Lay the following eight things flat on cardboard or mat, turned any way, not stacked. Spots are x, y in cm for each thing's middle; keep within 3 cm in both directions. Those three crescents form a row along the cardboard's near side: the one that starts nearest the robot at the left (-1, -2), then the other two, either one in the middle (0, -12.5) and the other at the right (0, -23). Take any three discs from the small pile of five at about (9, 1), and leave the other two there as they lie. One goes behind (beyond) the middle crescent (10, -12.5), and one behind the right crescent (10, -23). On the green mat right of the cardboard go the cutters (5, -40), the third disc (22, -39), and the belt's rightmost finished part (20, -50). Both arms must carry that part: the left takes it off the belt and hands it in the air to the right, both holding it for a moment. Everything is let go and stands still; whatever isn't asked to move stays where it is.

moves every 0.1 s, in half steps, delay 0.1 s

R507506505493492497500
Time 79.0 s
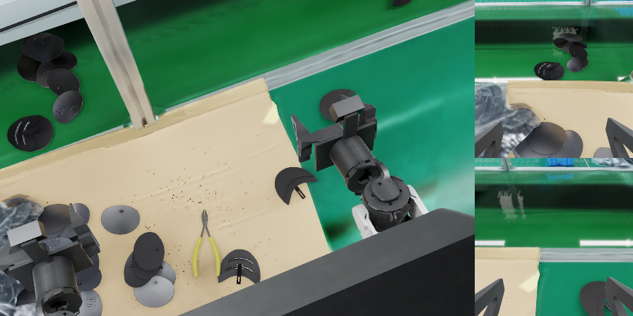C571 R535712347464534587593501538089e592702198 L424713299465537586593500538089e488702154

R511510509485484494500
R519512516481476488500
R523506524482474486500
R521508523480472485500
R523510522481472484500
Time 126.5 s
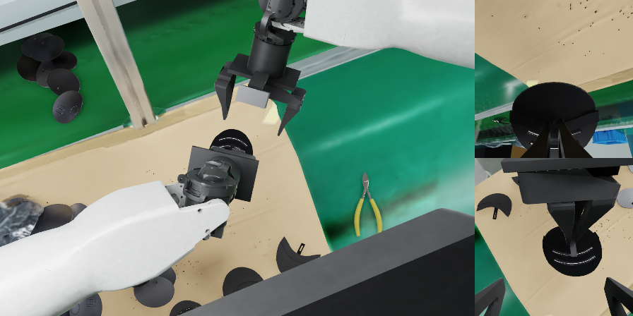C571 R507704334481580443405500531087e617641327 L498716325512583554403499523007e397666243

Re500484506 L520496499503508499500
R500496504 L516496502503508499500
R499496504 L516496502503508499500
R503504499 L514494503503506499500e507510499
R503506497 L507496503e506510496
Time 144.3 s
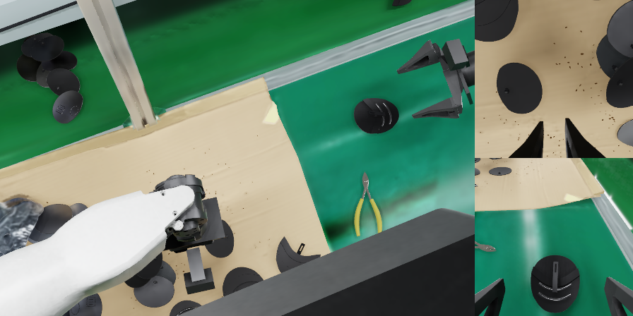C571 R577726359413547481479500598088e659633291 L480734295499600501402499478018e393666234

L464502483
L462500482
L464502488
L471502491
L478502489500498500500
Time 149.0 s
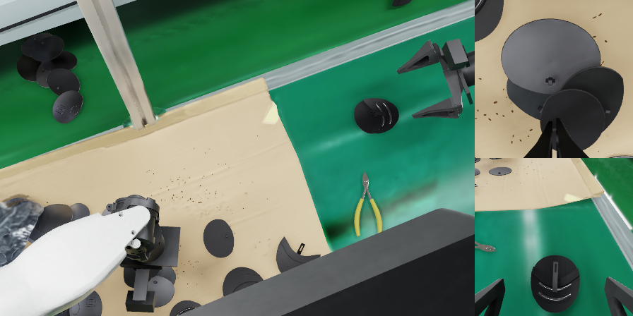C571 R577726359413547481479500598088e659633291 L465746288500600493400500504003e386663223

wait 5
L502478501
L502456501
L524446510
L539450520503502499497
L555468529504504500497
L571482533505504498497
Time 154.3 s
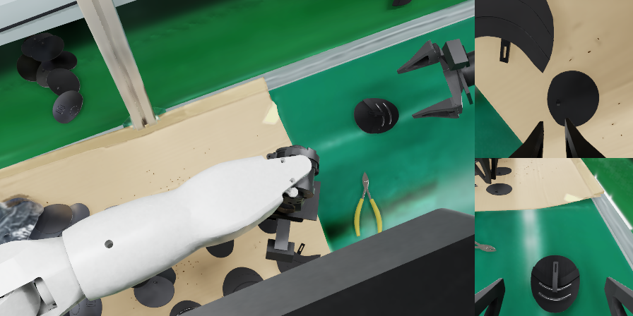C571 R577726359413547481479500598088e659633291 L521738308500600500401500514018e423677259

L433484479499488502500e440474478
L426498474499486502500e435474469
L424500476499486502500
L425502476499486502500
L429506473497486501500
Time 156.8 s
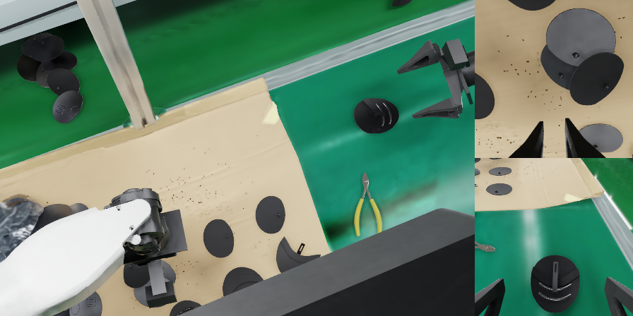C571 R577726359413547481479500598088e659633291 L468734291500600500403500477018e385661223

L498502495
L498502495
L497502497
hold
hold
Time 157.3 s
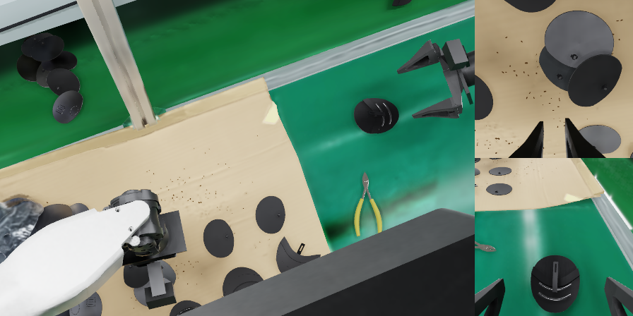C571 R577726359413547481479500598088e659633291 L467734290500600500403499477018e384661222

hold
L483506493500510496500
L468510487499520493500
L449514482497526490500
L443516481497526490500
L460512488498516495500
L463512489496512499500
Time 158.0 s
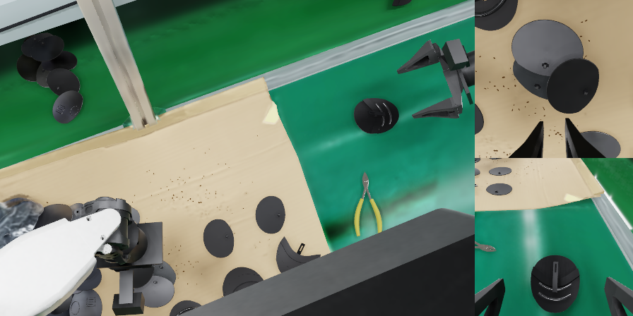C571 R577726359413547481479500598088e659633291 L460736287507600498400507495018e380656215

L474514490498516495500
L476514490499516493500
L474512490497510497500
L483516493
L498518495e499494508
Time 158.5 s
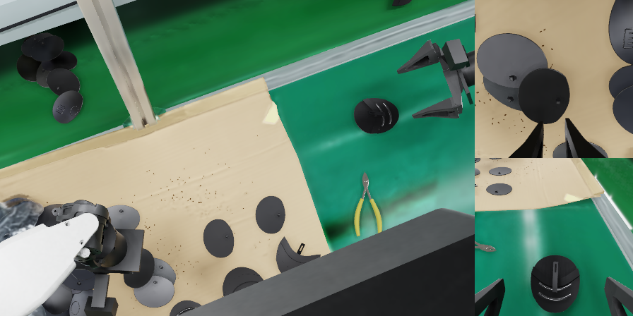C571 R577726359413547481479500598088e659633291 L453739285510599496401510505018e378653211

L504520495e500496511
L502514501
L502508512
L501512507503502499500
L503510503
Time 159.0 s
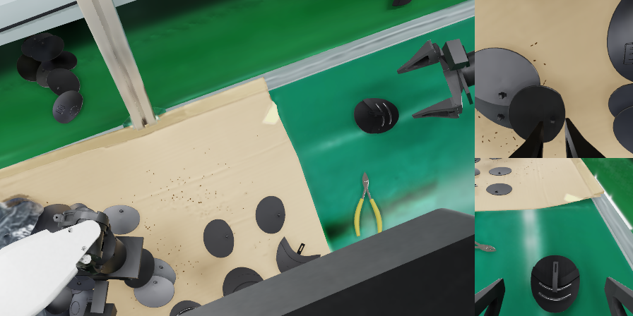C571 R577726359413547481479500598088e659633291 L453743283510599494401510506018e377653211

L504504500
L504500500
L504500500
L504500500
L504500501
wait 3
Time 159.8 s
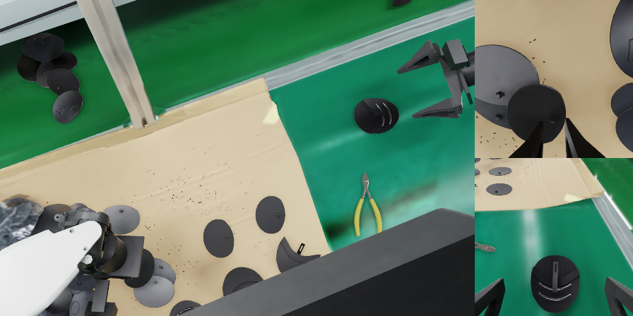C571 R577726359413547481479500598088e659633291 L453744284510599495401510506018e378654212

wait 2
L502506501
L503512503
L503510503
L502510501
L502510501
L500512500499500502490
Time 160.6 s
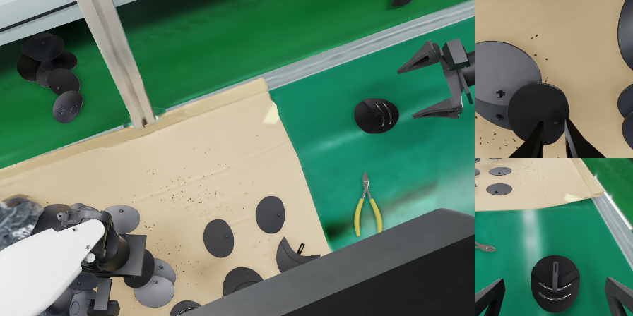C571 R577726359413547481479500598088e659633291 L454746285511599495401511507018e378654213

L501510498499500502490
L501506498499500502494
L499504497
L498504499500500500492
L498502499500500500491
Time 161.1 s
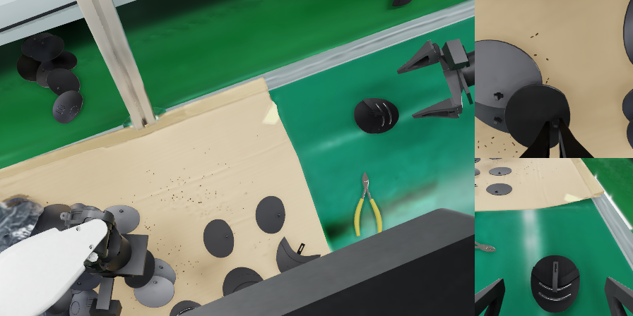C571 R577726359413547481479500598088e659633291 L454747285510599495401511507005e379655213

hold
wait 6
L500478500
L502456501
L519444516
L533442531
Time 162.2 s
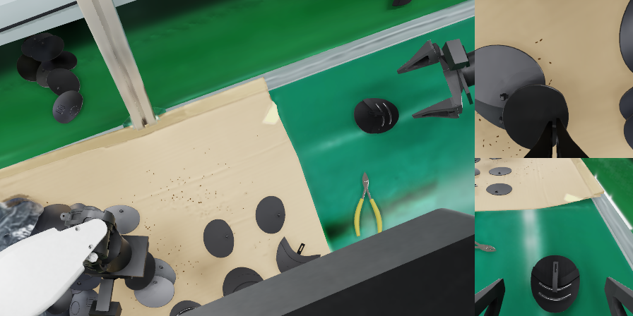C571 R577726359413547481479500598088e659633291 L455744284509599493401510506003e379655214

L548462545504500501497
L563478551
L572488551503500499497
L568492551
L563492551502498501497
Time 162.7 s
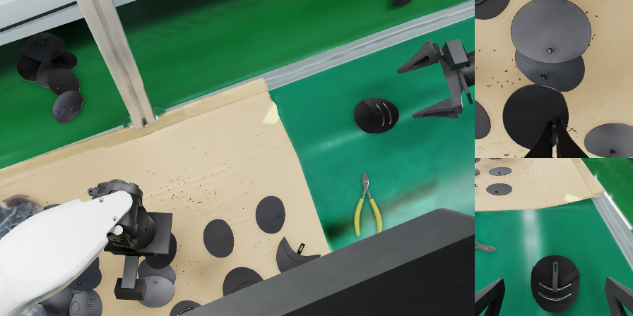C571 R577726359413547481479500598088e659633291 L465738293508600495400508505003e383657225

L563492551
L566490550
L566490550502500501497
L563490551
L566490550503500499497
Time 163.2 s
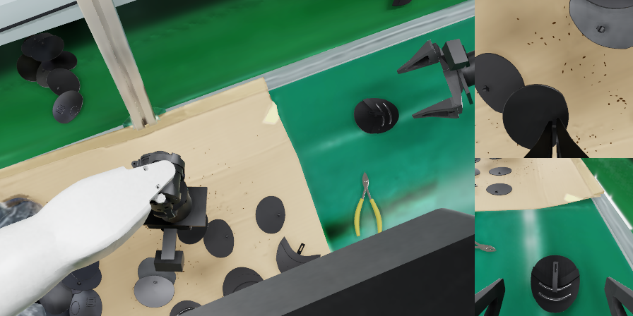C571 R577726359413547481479500598088e659633291 L479739304506600495400506504003e393662240

L564490550503498499497
L564490550
L566490550502500501497
L566488550e560520550
L567488549502498501497e560520548
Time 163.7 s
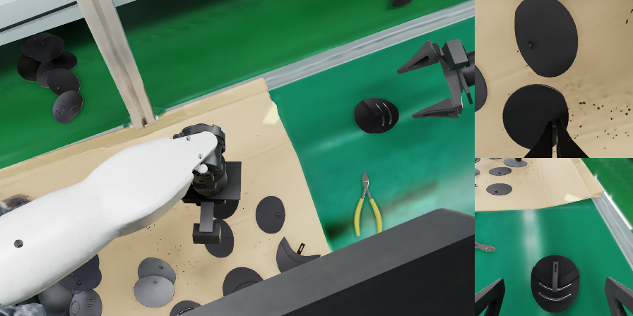C571 R577726359413547481479500598088e659633291 L492738315504600497400504502003e404666253

L568490545
L567496542500500500497
L566494544502500501497
L566492546
L566490546502500501497
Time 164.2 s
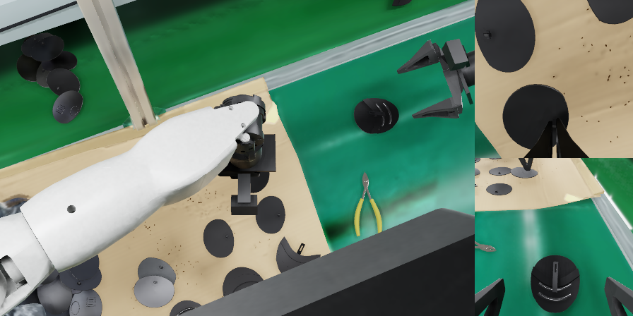C571 R577726359413547481479500598088e659633291 L506738327503600498400503500003e418669263

L563490547
L566488546502498501497
L566488546
L566490546502500501497
L566490546502500501497
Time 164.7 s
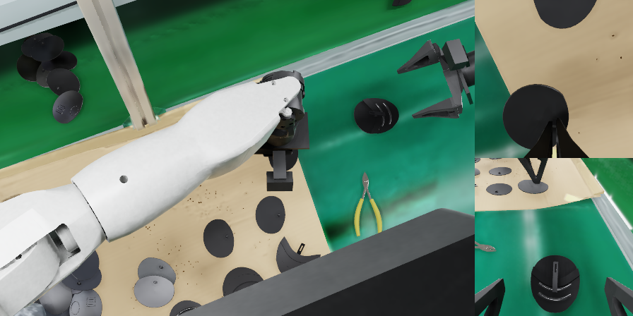C571 R577726359413547481479500598088e659633291 L520738337501600499400501499003e433670273

L567488547
L567488547500500500497
L566490546500500500497
L546488531
L537502521502500501497
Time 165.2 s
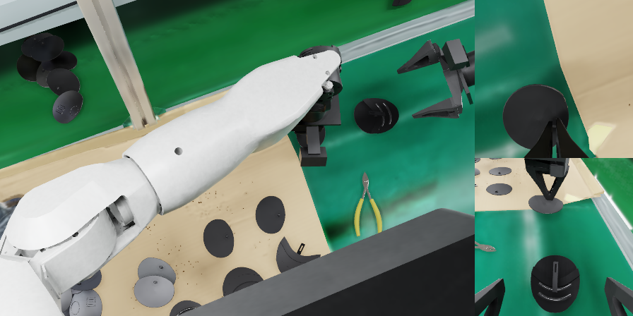C571 R577726359413547481479500598088e659633291 L533738348499600499400499498003e450669280

L529514518
L521520522
L522512511
L518512503
L511512500
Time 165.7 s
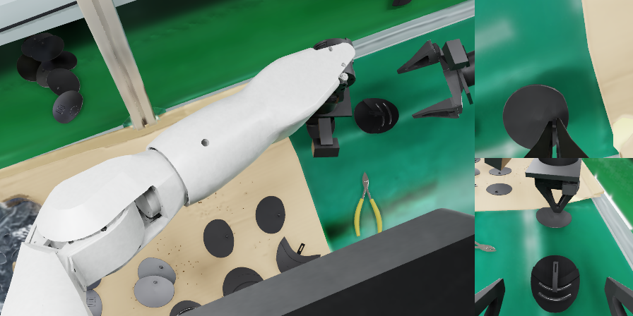C571 R577726359413547481479500598088e659633291 L538741352499600500400499496003e458668282

L506514500
L504514500
L504512500
L509510499
L507510499
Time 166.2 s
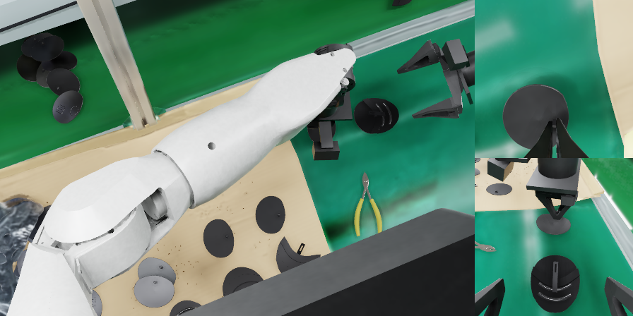C571 R577726359413547481479500598088e659633291 L538745352499600500400499497003e459669281

L506504500501500498517
L506498500501500498517
L506496500500500500514
L504494501
L506494500
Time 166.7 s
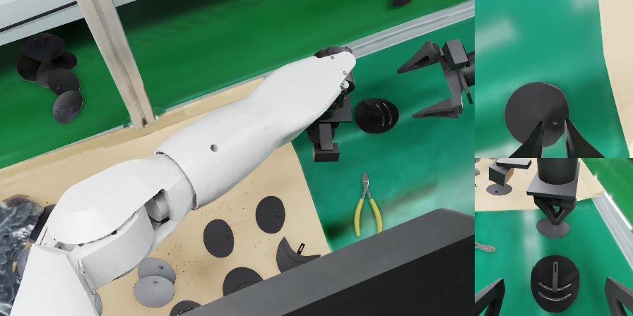C571 R577726359413547481479500598088e659633291 L538747352499600500400499497018e460670281

L504496500
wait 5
L498476499
L498452499
L497434492501500498521
L488426493501500498521
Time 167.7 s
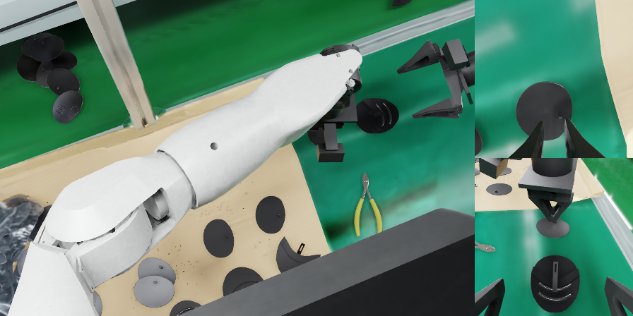C571 R577726359413547481479500598088e659633291 L540742351498600500400498498022e459669282

L474430485500500500512
L472436478
L474440474
L476442475e444462512
L482466486e461466512
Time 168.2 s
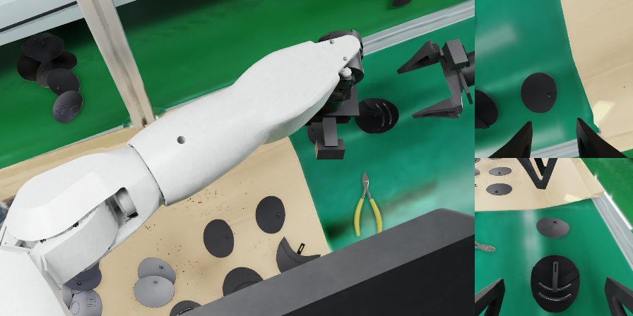C571 R577726359413547481479500598088e659633291 L537725345499600499400499498038e450665283

L483482504
L493500506
L498504499
L498504499
hold
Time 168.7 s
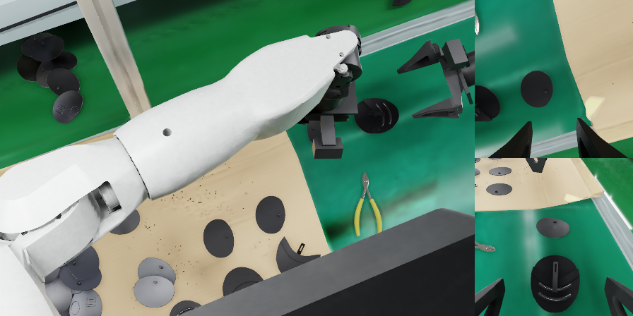C571 R577726359413547481479500598088e659633291 L535721345499600500400499498038e445660284

hold
hold
hold
hold
hold
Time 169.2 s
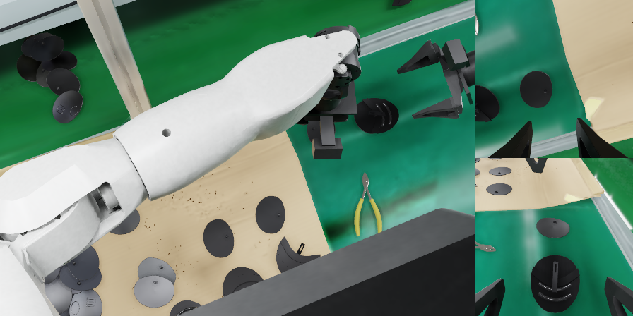C571 R577726359413547481479500598088e659633291 L535721345499600500400499498038e445661284

hold
hold
hold
hold
hold
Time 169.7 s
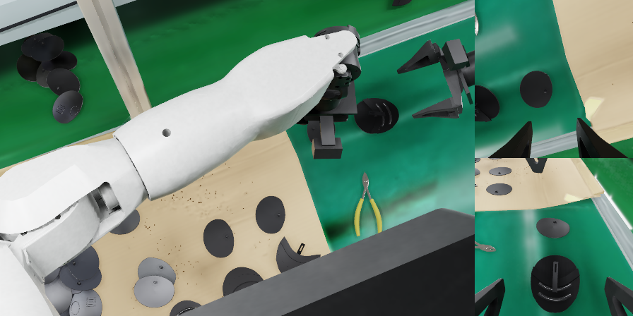C571 R577726359413547481479500598088e659633291 L535721345499600500400499498038e445661284

hold
hold
hold
hold
hold
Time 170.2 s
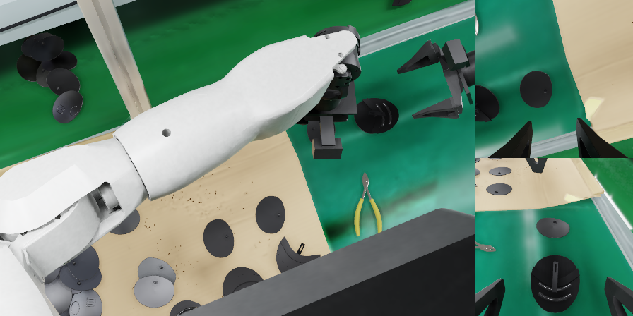C571 R577726359413547481479500598088e659633291 L535721345499600500400499498038e445661284

done
